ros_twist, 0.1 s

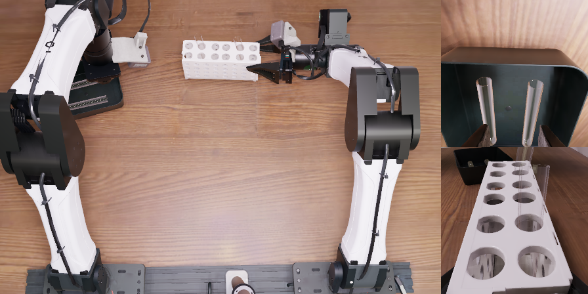R 477 -79 73, 9 98 -16, 100 -9 -1, 52. L 432 247 94, -2 17 -99, -96 -27 -3, 31. Camera 44 -11 906, 26 1 -97, -1 -100 -1

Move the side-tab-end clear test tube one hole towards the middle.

right_twist: {linear: {x: 0.000, y: 0.000, z: 0.000}, angular: {x: 0.00, y: 0.00, z: 0.00}}
right_gripper: {position: 0.011}
left_twist: {linear: {x: 0.016, y: -0.108, z: 0.037}, angular: {x: -0.41, y: -0.13, z: 0.19}}
left_gripper: {position: 0.031}
